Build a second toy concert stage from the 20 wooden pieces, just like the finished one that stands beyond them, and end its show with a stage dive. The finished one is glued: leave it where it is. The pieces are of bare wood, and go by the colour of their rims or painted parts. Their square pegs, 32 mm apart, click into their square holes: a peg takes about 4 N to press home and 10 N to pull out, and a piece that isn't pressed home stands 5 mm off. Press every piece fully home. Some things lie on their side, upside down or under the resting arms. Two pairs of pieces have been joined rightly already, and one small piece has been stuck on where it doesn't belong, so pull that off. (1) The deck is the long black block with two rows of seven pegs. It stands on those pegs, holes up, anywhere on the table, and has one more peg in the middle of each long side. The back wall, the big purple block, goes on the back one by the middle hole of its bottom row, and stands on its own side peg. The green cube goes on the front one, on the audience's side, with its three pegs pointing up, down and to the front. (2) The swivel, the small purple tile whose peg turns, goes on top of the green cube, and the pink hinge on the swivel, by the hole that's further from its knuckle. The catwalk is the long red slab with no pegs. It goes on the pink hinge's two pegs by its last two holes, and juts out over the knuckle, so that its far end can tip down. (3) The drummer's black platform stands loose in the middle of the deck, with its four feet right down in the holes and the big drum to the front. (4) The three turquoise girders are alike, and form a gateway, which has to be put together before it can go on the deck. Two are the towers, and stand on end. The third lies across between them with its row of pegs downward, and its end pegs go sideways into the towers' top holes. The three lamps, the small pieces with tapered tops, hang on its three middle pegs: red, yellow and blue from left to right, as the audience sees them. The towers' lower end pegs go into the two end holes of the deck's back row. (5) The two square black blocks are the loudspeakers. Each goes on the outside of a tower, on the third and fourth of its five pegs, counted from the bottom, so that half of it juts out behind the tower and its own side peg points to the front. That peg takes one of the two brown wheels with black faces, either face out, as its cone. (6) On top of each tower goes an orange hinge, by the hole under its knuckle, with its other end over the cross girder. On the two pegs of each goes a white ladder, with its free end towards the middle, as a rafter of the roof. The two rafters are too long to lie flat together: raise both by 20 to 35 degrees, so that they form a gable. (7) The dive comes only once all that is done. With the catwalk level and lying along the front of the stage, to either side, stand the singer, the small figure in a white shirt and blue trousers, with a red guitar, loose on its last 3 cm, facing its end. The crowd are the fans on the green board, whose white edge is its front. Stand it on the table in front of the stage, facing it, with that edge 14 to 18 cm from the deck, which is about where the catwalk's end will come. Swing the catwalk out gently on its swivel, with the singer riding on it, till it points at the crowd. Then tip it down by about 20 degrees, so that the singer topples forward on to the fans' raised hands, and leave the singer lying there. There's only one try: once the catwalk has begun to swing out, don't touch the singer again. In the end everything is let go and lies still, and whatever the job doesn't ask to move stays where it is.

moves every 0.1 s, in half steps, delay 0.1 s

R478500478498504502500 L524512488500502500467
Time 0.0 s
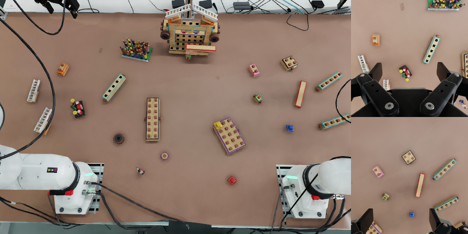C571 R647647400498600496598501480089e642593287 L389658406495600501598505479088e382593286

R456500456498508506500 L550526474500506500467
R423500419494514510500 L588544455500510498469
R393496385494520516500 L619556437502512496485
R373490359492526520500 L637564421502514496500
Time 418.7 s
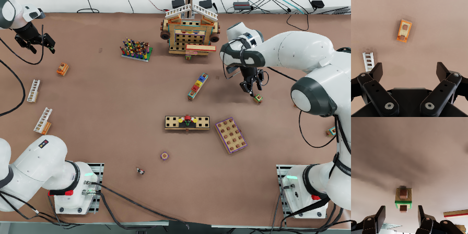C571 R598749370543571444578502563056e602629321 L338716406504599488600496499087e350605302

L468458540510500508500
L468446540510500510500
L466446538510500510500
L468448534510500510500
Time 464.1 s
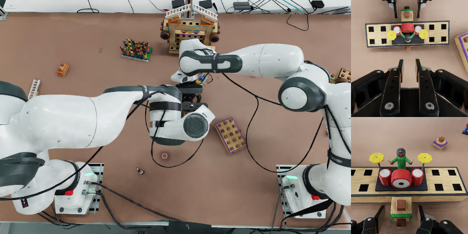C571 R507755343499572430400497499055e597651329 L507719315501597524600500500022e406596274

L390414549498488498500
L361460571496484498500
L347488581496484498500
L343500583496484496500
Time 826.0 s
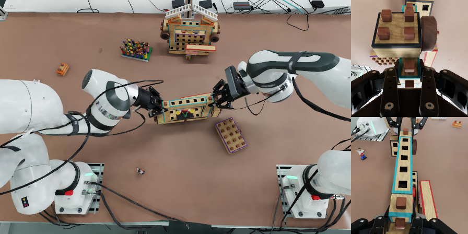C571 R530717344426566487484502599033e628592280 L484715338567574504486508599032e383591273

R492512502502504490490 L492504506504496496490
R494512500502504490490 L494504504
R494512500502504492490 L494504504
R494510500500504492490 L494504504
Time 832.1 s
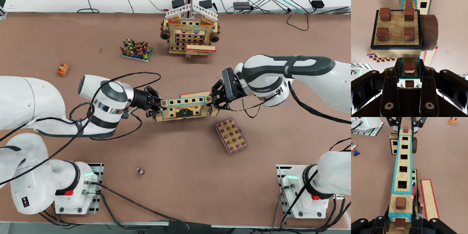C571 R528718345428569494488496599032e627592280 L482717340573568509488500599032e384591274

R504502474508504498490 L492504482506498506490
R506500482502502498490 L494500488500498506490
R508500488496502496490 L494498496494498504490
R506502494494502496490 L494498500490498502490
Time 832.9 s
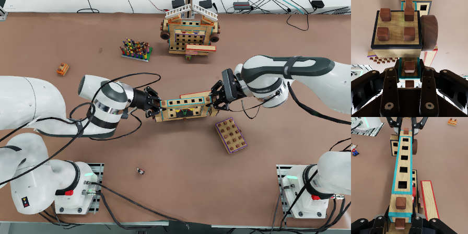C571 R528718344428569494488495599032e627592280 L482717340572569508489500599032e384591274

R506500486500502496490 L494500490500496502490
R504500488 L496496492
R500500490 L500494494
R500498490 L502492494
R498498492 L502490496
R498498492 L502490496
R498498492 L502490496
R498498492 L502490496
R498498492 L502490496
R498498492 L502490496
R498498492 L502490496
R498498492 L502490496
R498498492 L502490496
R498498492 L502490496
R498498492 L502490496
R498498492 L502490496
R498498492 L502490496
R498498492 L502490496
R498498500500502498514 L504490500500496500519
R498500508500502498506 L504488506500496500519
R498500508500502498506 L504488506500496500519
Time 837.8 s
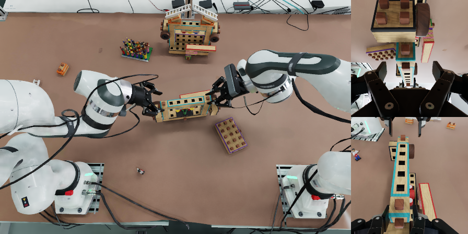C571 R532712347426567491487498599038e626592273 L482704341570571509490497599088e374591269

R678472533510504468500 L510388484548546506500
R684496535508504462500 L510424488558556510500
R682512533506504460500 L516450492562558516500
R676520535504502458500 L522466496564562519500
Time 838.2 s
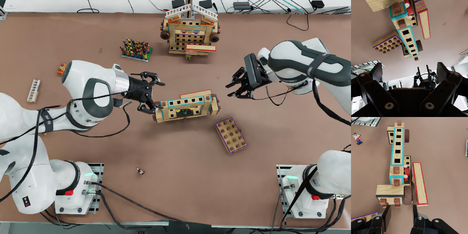C571 R556707354438578495487496599038e623592258 L485687337572569511514471595088e362592262

R672522537502502458500 L528474500566564521500
R670520539502502458500 L534478504566566521500
R668516539502502460500 L540478506566566519500
R658510539502502464500 L546482506566566519500
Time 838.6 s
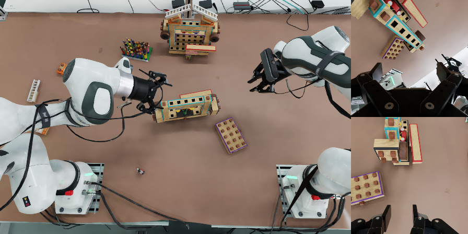C571 R582710361457590497487497599038e621592257 L489682335570571511544446572088e361592261

R650506539500500466500 L550490506566566519500
R630504533500500472500 L556498506566566521500
R612504529500500478500 L560506508566566523500
R584506523500500486500 L566512511566568523500
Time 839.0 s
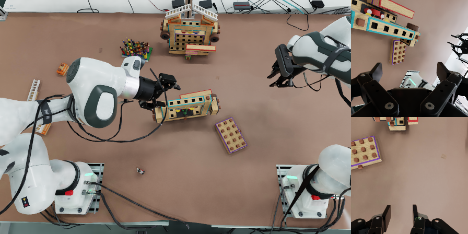C571 R603711367472596499488498599038e621592260 L495678333569571512565432534088e363592262

R568508519498498490500 L568516511564568525500
R540508512498498494500 L570520513564568525500
R520508508 L568520515564568525500
R506508504 L568520517564568523500
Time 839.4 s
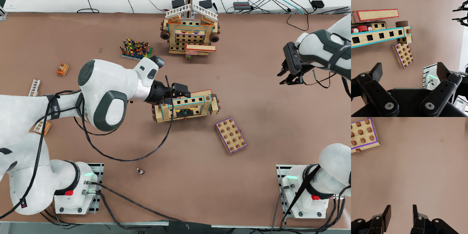C571 R611711369476597499488498599038e621592261 L503678330567573513574434488088e368591265

R504510502 L566520519564568523500
R502510502 L566520519564568525500
R502510502 L566520519564568525500
R500508504 L566520517562568524500
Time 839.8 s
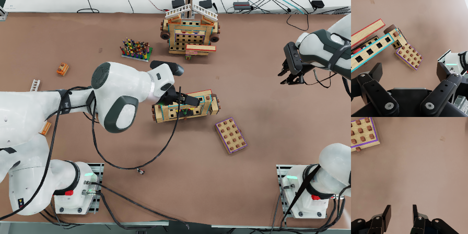C571 R612711369477597499488498599038e621592261 L510677328566574514569448450088e373590267

R498506504 L566522517562570524500
R496504504 L564522519562570524500
L564524519562570526500
L564524519562570526500
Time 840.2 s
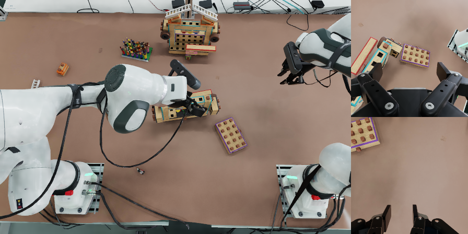C571 R612712369476597498488499599038e622592263 L517677326564575514550474417088e379590269

L564524519562570526500
L548524522544550520500
L534526526528530516500
L520526528516514514500
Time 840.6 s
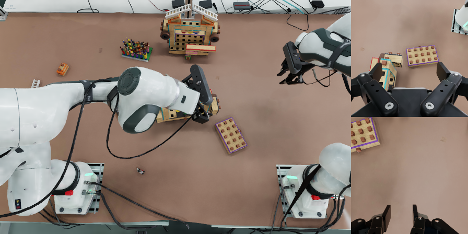C571 R611712370476597498487499599038e622592263 L524677325563576515524500403088e384590270

L512524528512508512500
L508522528508506510500
L508522528506504510500
L508520524504504508500
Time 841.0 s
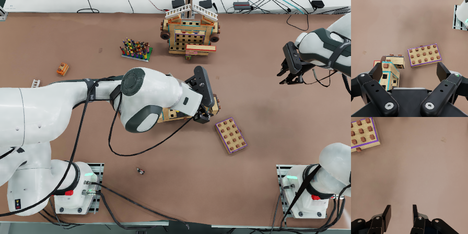C571 R611712370476597498487499599038e622592263 L525678327562577516521504402088e387591271

L508516516504504506500
L506508508
hold
L498498496
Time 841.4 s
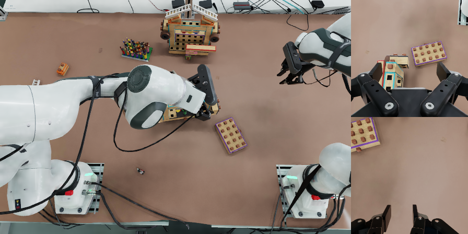C571 R611712370476597498487499599038e622592263 L527681329560578517519507402088e390591272

L496496496
L494496496
L494496496
L494496496
L494496494
L494496494
L494496496
L494498496
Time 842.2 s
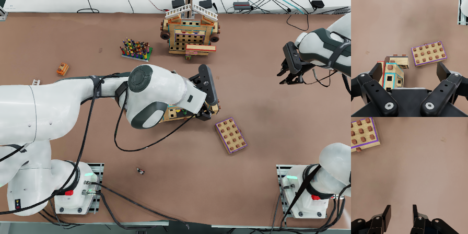C571 R611712370476597498487499599038e622592263 L527680329560578517519507402088e390591272

L494500496
L494504496
L496504498
L496504498
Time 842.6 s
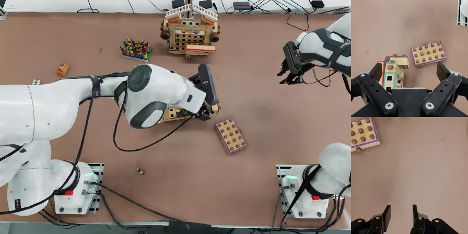C571 R611712370476597498487499599038e622592263 L527680329560578517519507402088e389591272

R504502492 L508510486516522506500
R504502488 L518514472532546510500
R504502490 L532512472544562514500
R502500492 L544510480550566516500
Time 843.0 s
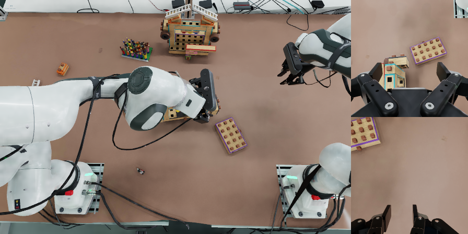C571 R612712369477597498487499599038e621592262 L527681325560579515500519402088e390591272

R498498496 L552510492554566518500
R496498498 L562510500554566520500
R496498500 L570512505554566520500
R494498500 L574514507554568520500
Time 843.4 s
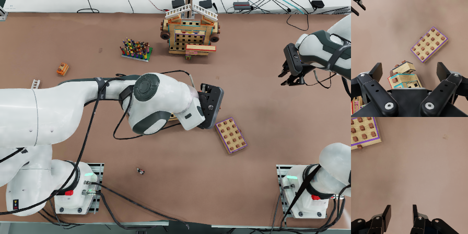C571 R613712368477597498487499599038e621592262 L531681321558580515468540414088e392591272

R494498500 L574520507554568520500
R494498498 L572522507554568520500
R494498498 L570526507554568520500
R492498498 L568528505552568520500
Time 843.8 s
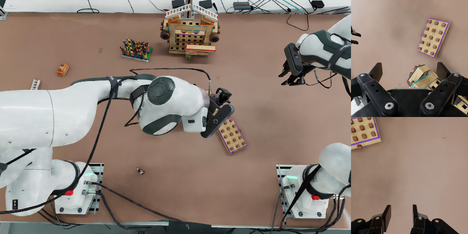C571 R613712368477597498487499599038e621592262 L538683320556581517434556450088e399593272

R492500498 L564534503552568520500
R492500498 L562538502552568520500
R494500498 L560544504550570522500
L558546506550570522500
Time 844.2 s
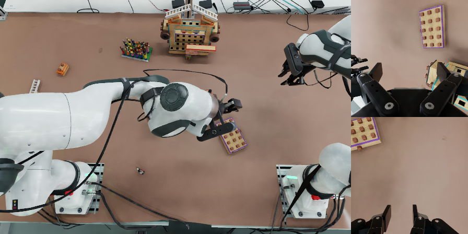C571 R612712368476597498487499599038e621592262 L542687319554582518419557487088e404594272

L556552508550570522500
L552558510550570520500
L550566510548570520500
L550570510548570520500
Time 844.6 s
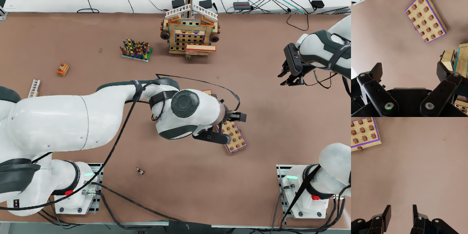C571 R612712368476597498487499599038e621592261 L546693318551584519416544533088e410597273

L550576510546570520500
L552578508546570518500
L554584506546572518500
L556590506544572518500
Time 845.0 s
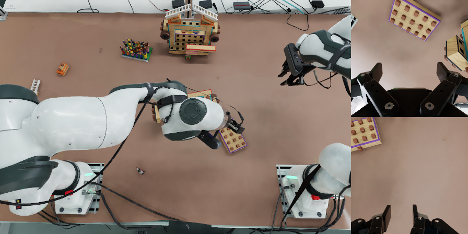C571 R612712368476597498487499599038e621592261 L549703318549585521432522570088e417600275

L562612504534558514500
L568630503526542510500
L572640505514524504500e602588547
L574640505508514500500e602596545
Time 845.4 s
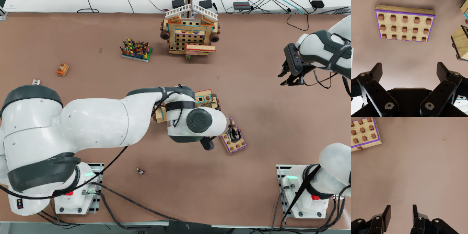C571 R612712368476597498487499599038e621592261 L553717317547586522455502589088e426606278

L574630509
L572618511
L558584508496496494500
L546552508496496494500
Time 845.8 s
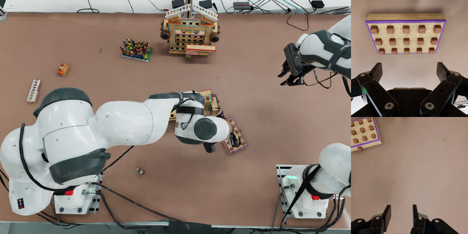C571 R612712368476597498487499599038e621592261 L559735317546586522460498592088e436616281

L534524508498496494500
L526510508498496494500
L522508506498494496500
L518510506496494496500
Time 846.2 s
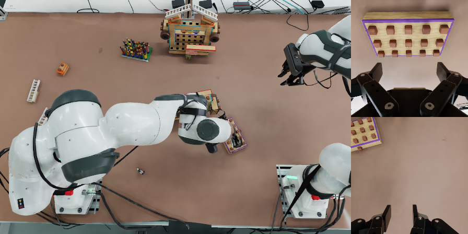C571 R612712368476597498487499599038e621592261 L562738317547585522460498592088e440620282

L516514506498496496500
L512516504
L510512504
L506506502
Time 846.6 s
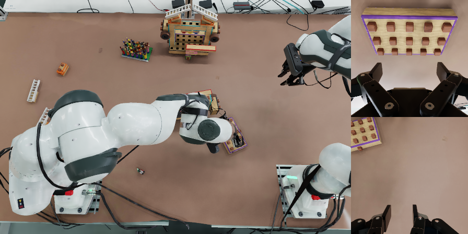C571 R612712368476597498487499599038e621592261 L563739317548585522458500591088e441621282

hold
L500496500
L498494498
L496496498
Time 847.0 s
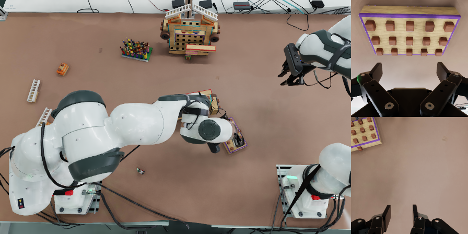C571 R612712368476597498487499599038e621592261 L565740318548585522458500591088e442623283

L496496498
L496496498
L496498498
L496498498
L496498498
L496498498
L504512502
L512528504
L522548510
L534566514498502502500
L542572516e540572530
L546570516
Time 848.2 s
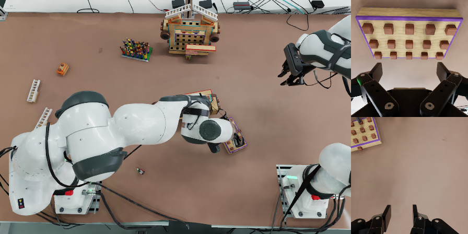C571 R612712368476597498487499599038e621592261 L566745319548585522458500591088e444626284

L542558516
L538546512
L528530508
L522518504
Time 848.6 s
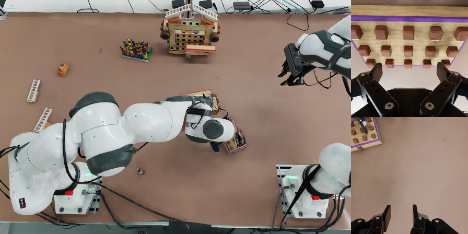C571 R612712368476597498487499599038e621592261 L569751320548585521459501591088e447632287

L516512502
L512510502
L510512502
L508512502
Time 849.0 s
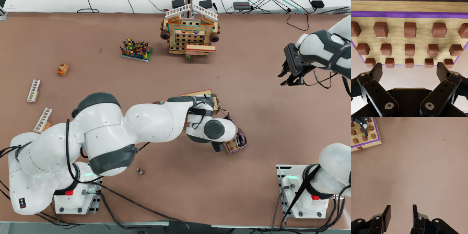C571 R612712368476597498487499599038e621592261 L571752321548585521459501591088e448634287

L506512502
L506510502
L504506500
hold
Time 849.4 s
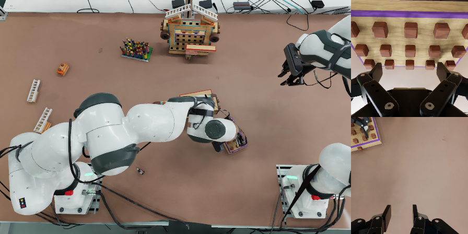C571 R612712368476597498487499599038e621592261 L571753321548585521459501591088e449635287

hold
hold
hold
hold
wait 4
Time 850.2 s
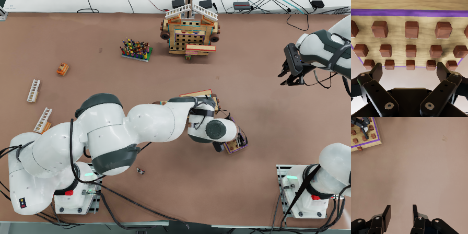C571 R612712368476597498487499599038e621592261 L572754321548585521459501591088e449636287

hold
L496498500500502500460
L496498500500502500460
L496498500500500500460
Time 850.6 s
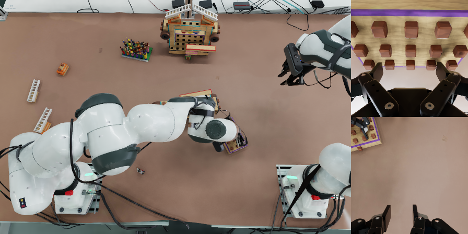C571 R612712368476597498487499599038e621592261 L572754321548585521459500591082e449636287

L496498500500500500460
L498498498500500498460
L498498498500500498460
hold
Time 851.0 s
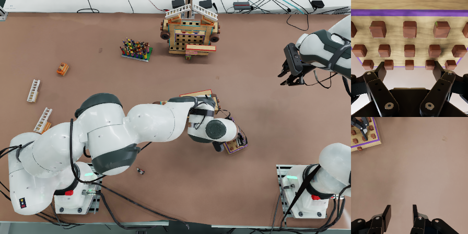C571 R612712368476597498487499599038e621592261 L572754321548585521460500592078e449636288

hold
hold
hold
hold
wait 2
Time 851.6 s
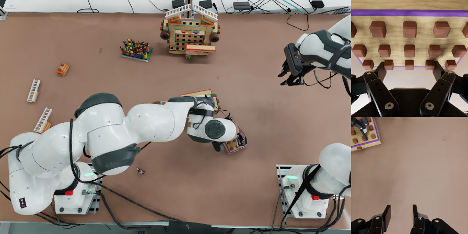C571 R612712368476597498487499599038e621592261 L572753321549585521460501592078e449636288

hold
hold
hold
hold
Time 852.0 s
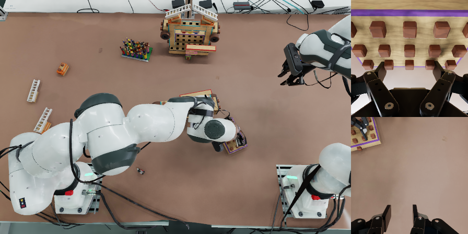C571 R612712368476597498487499599038e621592261 L572753321549585521460500592078e449636287

hold
hold
L498498500498498500514
L496498500500498500511
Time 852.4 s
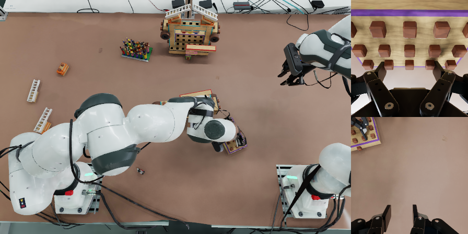C571 R612712368476597498487499599038e621592261 L572753321549585521460500592078e449635287

L498498500500498502511
L498498500500500502506
hold
L498504502
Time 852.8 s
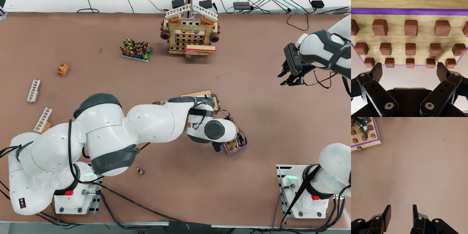C571 R612712368476597498487499599038e621592261 L571753320549585521459501591088e449635287

L498506502
L498504502
hold
hold
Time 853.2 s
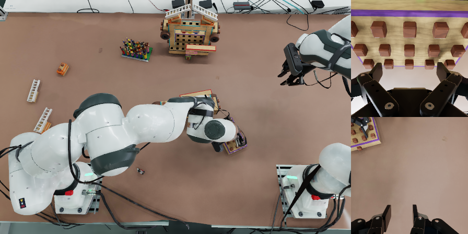C571 R612712368476597498487499599038e621592261 L571753321548585521459500591088e449635287

hold
hold
L490476494
L476454490
L472408490
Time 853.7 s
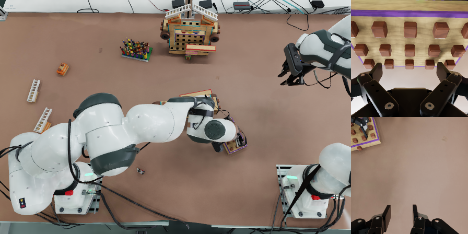C571 R612712368476597498487499599038e621592261 L571752320548585521459501591088e448634287

L472370490
L474338494
L476322496
L478320498e412408511
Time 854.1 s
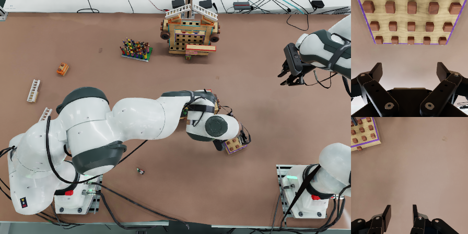C571 R612712368476597498487499599038e621592262 L570734319549585521459500591088e441623287

L480328496e416420511
L484334496
L488340500
L492342498
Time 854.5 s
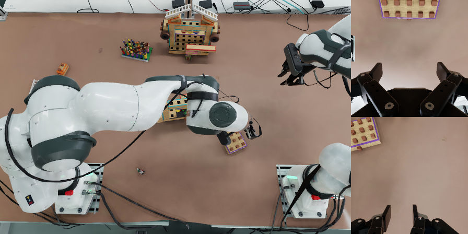C571 R612712368476597498487499599038e621592262 L568705320548585522459499591088e428611287

L498340494
L504338494e458472498
L510338496494502498500e468482502
L514356500494502496500
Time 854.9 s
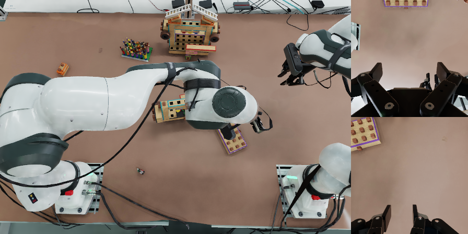C571 R612712368476597498487499599038e621592262 L565677319547585524459497591088e419603284

L516376504492502496500
L518408500492502498500
L520428496490502498500
L520458494490502498500
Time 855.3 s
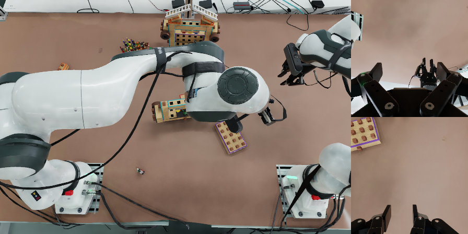C571 R612712368476597498487499599038e621592262 L565660320547585525458496591088e416601283

L520478494490504498500e510510520
L518492494492504498500e510510520
L520496498492504496500
L522498504494504496500
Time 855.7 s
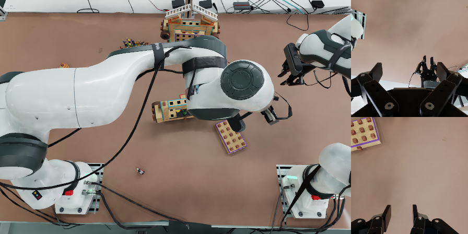C571 R612712368476597498487499599038e621592262 L565657318547585524458498591088e415601284

L522502506494502496500
L522500502494502496500
L520498500494502496500
L516496498
